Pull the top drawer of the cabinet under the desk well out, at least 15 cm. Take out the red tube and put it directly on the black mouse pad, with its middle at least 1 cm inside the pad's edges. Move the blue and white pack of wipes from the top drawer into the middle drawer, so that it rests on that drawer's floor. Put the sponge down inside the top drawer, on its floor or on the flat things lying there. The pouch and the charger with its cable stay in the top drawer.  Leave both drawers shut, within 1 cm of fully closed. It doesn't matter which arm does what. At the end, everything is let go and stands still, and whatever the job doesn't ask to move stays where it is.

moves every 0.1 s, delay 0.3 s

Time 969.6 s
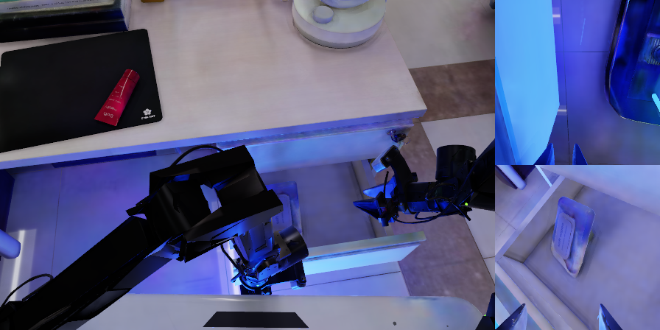C560 R561683334430565531564537568046 L500715300495600508513509401011

R515464502507508498500 L496497544520502502500
R515465502507508498500 L496496544521502502500
R515466501506508499500 L497496544521501502500
R515465501507507499500 L497495544520501502500
R515465500506507498500 L497494543520501502500
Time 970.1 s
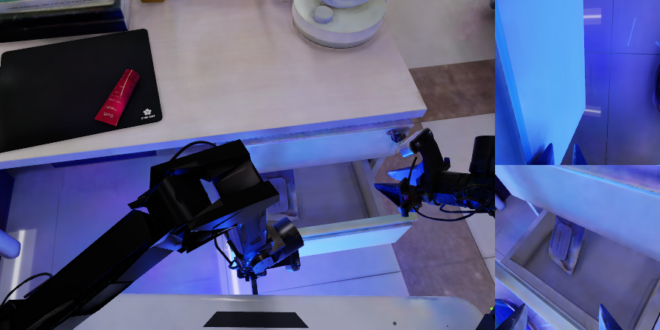C560 R567667335436562546572526565046 L498717313493596529510529405011

R508479500503505499500 L496491549524500502500
R503493500 L495490555527500502500
L497489547523499501500
L497487548523499501500
L497487547523499502500
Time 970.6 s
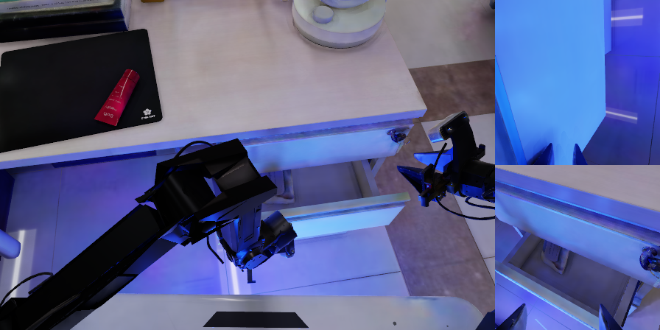C560 R573654336443558558579518559046 L496719329493585552503552415011

L498487542521499501500
L497486538517498500500
L498486534514498500500
L498487531512497499500
L499487524510497499500
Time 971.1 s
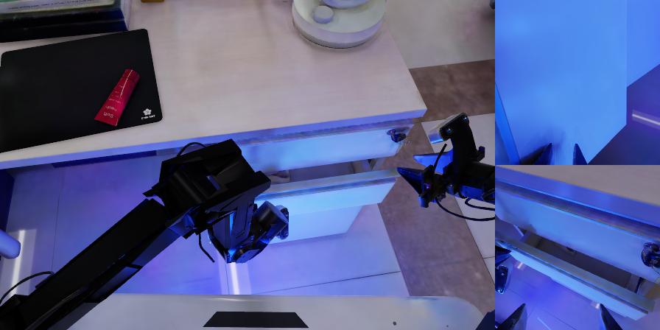C560 R573654335443559558579519558046 L494720344493571570500570428012

L500487521509497499500
L500488519509497499500
L499489519508497498500
L499489520508498498500
L499489519508498498500
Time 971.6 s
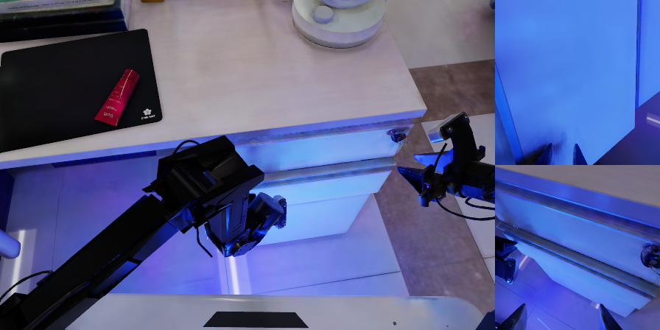C560 R573653336443559558579519558046 L493719351492566574499574433012

L499489519508497498500
L500489517507497498500
L500489514506497499500
L500489511506498499500
L500489511506497498500
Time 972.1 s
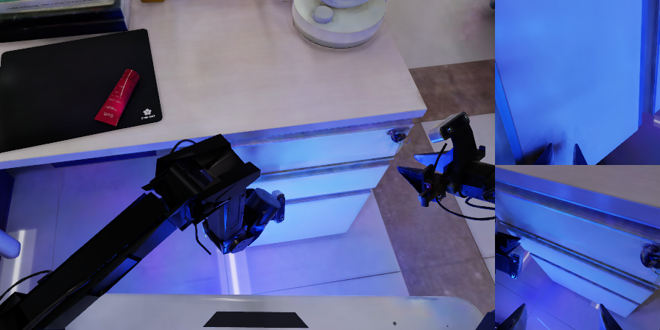C560 R573653336443559558579519558046 L492720355493564576499577436012

L501489511506497498500
L501489511506497498500
L500489511506497498500
L500489511506497498500
L501489511506497498500
L499485496504497496500
L497481482502497494500
L499485481500498495500
L503490478499499495500
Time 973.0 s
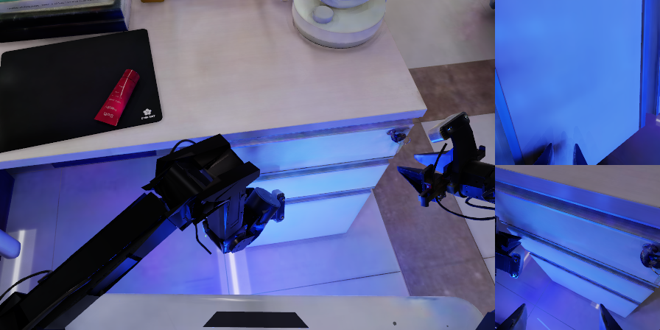C560 R573653336443559558579519558046 L492719355492563577499577437012

L501490476498499495500
L501490476498499496500
L502492486499499497500
L501494489499499497540
L499495487499500498540
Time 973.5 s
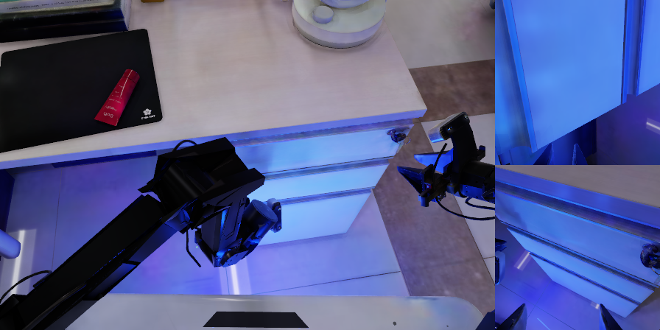C560 R573653336443559558579519558046 L490714344494565576505576435012

L501495486499500498530
L502495489499500497511
L502495492
L501496492
L502496492499500498500
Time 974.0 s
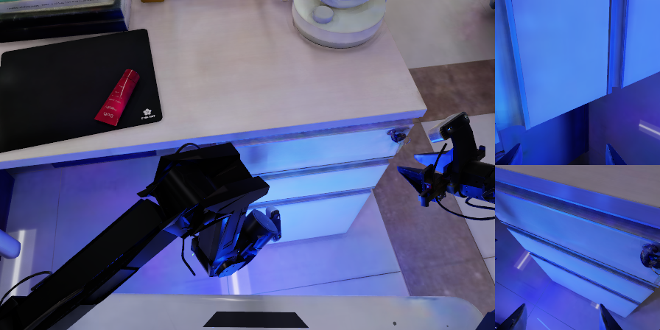C560 R573653336443559558579519558046 L490712339495567574507574434053

L503495492
L502496493
L502498495
L501498498
L501498499
